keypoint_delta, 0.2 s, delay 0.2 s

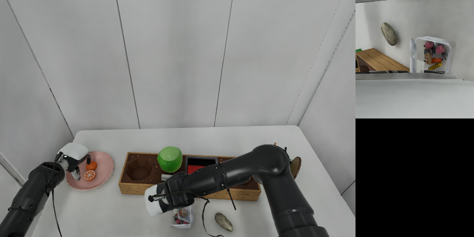R -9 734 354, 63 77 11, -77 64 -5, 16, tips -58 134 171, -53 173 165, -41 122 106, -58 127 97, -85 124 93. L -403 767 521, -13 99 3, 24 0 97, 66, tips -4 110 189, -5 196 181, 5 124 115, 24 129 113, 45 130 116. Camera 834, -1 68 74, 100 1 0

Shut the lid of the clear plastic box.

R516422511442547476461518476t502508497i502491497 L500500500502500506499500494t500501500i500499500
